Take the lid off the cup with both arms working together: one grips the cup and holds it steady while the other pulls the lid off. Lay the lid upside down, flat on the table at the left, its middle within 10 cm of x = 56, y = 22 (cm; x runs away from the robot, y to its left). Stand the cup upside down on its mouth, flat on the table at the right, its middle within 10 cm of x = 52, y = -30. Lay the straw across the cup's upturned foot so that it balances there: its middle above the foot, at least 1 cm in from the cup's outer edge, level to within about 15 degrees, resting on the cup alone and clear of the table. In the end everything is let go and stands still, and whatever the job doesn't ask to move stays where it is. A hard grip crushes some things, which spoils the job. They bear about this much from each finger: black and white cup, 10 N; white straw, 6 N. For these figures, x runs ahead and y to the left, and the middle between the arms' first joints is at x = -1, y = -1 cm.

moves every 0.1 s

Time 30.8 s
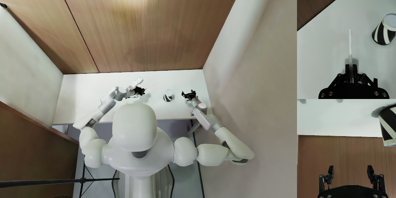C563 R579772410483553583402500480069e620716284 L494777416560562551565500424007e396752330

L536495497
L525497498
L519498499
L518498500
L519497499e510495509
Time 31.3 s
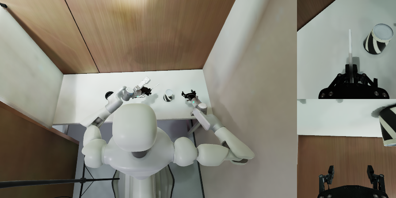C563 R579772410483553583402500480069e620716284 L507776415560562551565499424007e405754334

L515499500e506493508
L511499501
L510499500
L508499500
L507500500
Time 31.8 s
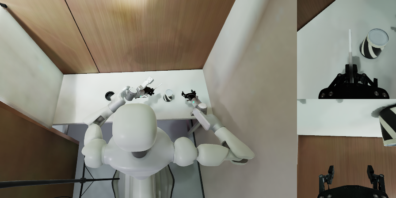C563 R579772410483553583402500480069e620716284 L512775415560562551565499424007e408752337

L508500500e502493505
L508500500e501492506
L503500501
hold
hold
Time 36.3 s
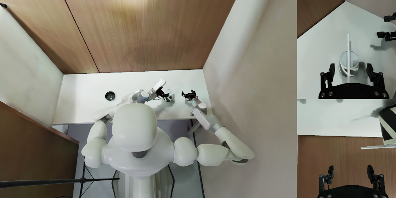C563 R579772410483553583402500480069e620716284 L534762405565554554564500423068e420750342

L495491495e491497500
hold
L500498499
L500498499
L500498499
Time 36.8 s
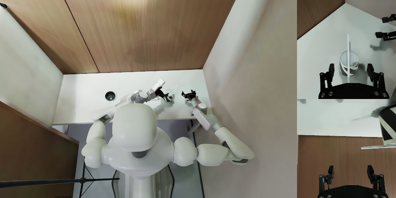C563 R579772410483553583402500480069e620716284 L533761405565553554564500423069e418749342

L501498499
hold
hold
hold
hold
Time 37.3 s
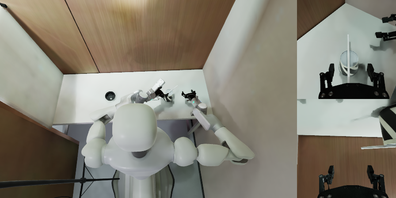C563 R579772410483553583402500480069e620716284 L533761405565553555564500423069e418749342

hold
hold
hold
hold
hold
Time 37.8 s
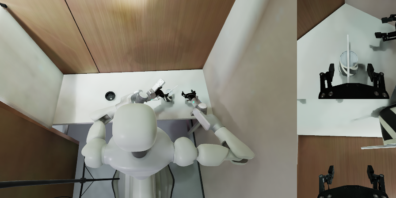C563 R579772410483553583402500480069e620716284 L533761404565553554564500423069e418749342

done
